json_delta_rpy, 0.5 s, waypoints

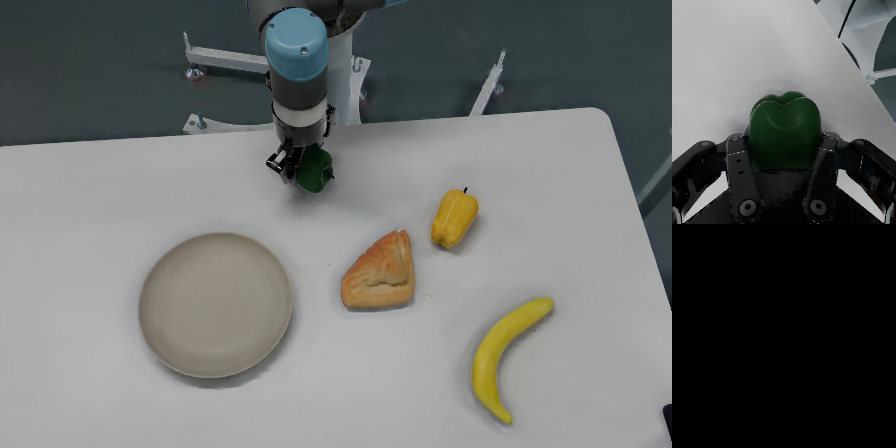R 439 119 24, -1 0 -100, -93 37 1, 55. Camera 987 304 969, -44 -10 -89, -25 97 1

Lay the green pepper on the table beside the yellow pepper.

{"arm": {"position": {"x": 18.8, "y": 63.3, "z": 91.6}, "rotation": {"roll": 0.1, "pitch": -0.5, "yaw": 4.7}, "grip": 0.16}}
